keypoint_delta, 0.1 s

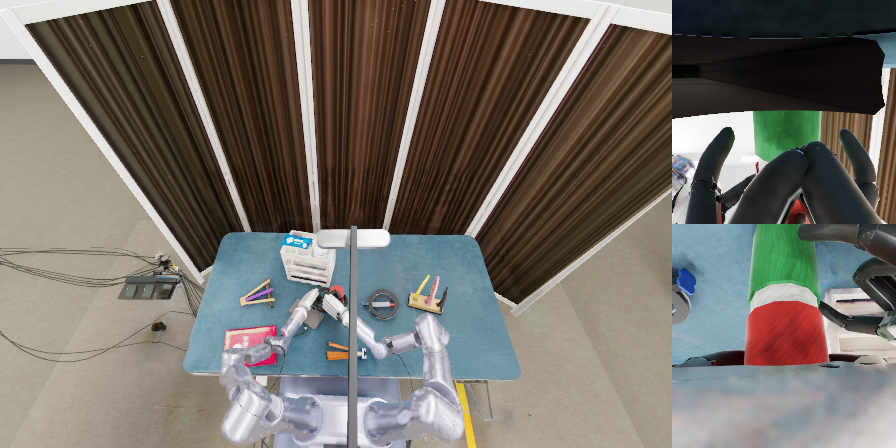R 6 1158 516, 19 70 69, -96 -1 28, 61, tips -17 89 125, -32 135 145, -31 74 86, -43 74 67, -58 71 57. L -28 1234 517, 98 18 -1, 1 -1 100, 84, tips 27 78 136, 43 147 145, 34 77 77, 47 83 63, 62 81 51. Camera 1289, 0 79 62, 100 0 0

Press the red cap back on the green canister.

R501504501458501509546503483t500499501i500500500 L510502500501501506501500495t500500500i500499500
